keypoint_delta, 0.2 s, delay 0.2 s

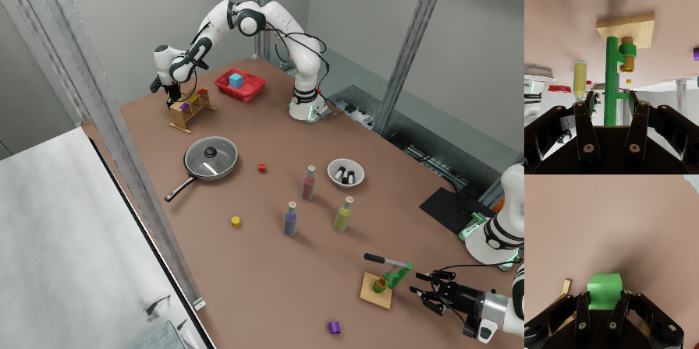R -473 1064 1387, 0 100 -2, 17 1 99, 55. L 485 955 368, -70 46 55, -60 3 -80, 51. Camera 1100, 0 76 65, 100 0 0

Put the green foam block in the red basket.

R497493503507500543493499463 L500500500502500504497500496
